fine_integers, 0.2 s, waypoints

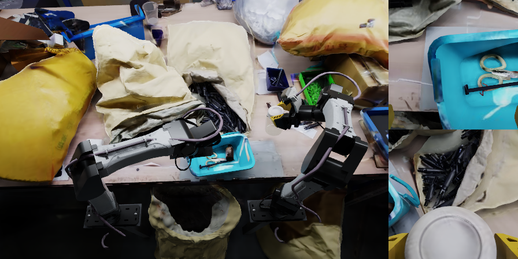R 324 -326 189, 43 71 -56, 84 -54 -3, 61. L 196 4 163, 38 -5 -92, 5 -100 7, 93. Camera -163 -10 926, 50 0 -87, -3 -100 -2
32364,-32631,18851,-21273,-11421,-11113,6118,19562,418,16323,30208,1034,6005,9263

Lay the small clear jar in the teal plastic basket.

31934,-32610,21857,-21466,-13556,-11298,2073,19701,3882,17073,30072,890,6504,9395
